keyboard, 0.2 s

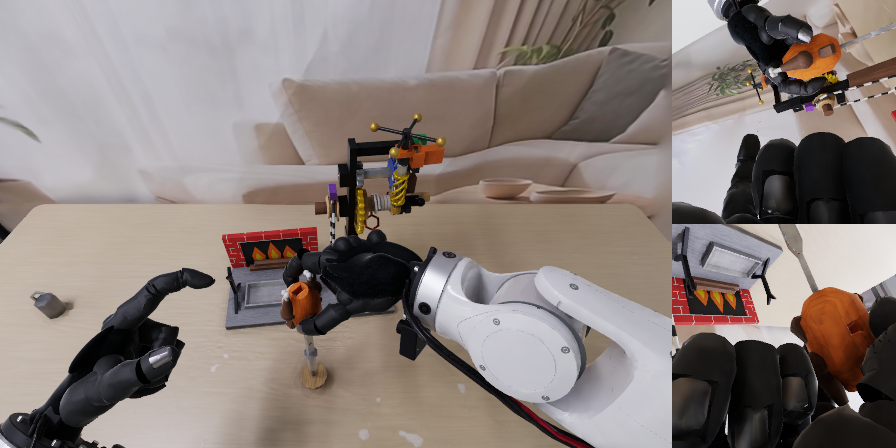R -42 380 232, -79 54 -28, 34 1 -94, 40, tips -20 -121 204, 1 -176 207, -4 -123 119, -5 -129 104, 21 -117 97. L -131 307 159, 90 -43 7, 1 18 98, 67, tips -42 116 206, -17 195 203, -4 127 108, 4 136 94, 15 128 80. Camera 622, -1 72 70, 100 1 0

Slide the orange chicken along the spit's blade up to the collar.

R> f5 s1 x40 L> z2
